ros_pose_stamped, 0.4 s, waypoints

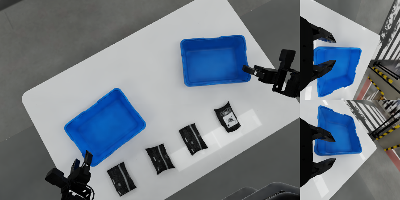R 419 -452 97, 64 5 -77, -38 -85 -37, 65. L 432 413 99, 60 -21 -77, 13 -92 36, 66. Camera 365 109 1167, 13 -7 -99, -48 -87 0
right_pose: {position: {x: 0.4188, y: -0.4524, z: 0.0965}, orientation: {x: -0.907, y: 0.251, z: -0.318, w: 0.117}}
right_gripper: {position: 0.0646}
left_pose: {position: {x: 0.4324, y: 0.4127, z: 0.0987}, orientation: {x: 0.933, y: 0.120, z: 0.302, w: 0.154}}
left_gripper: {position: 0.0656}

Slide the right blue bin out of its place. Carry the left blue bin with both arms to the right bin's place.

right_pose: {position: {x: 0.4176, y: -0.4550, z: 0.0533}, orientation: {x: -0.907, y: 0.255, z: -0.316, w: 0.112}}
right_gripper: {position: 0.0604}
left_pose: {position: {x: 0.4309, y: 0.4132, z: 0.0542}, orientation: {x: 0.934, y: 0.122, z: 0.298, w: 0.156}}
left_gripper: {position: 0.0600}
